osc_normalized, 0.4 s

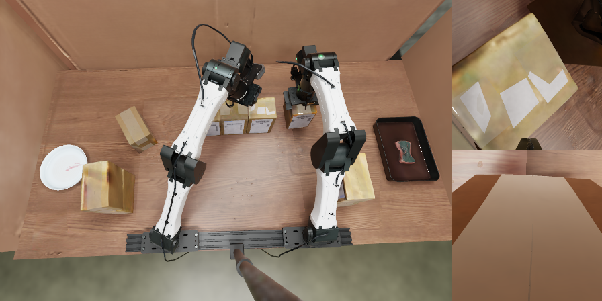R 463 -237 137, 3 -8 -100, 8 -99 9, 80. L 443 -59 220, 13 -56 -82, -55 -73 40, 0. Camera 34 43 908, 32 0 -95, -3 -100 -1

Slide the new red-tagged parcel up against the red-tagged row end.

[0.026, 0.024, -0.109, 0.067, 0.041, -0.027, -0.44, 0.000, 0.000, 0.000, 0.000, 0.000, 0.000, 1.00]
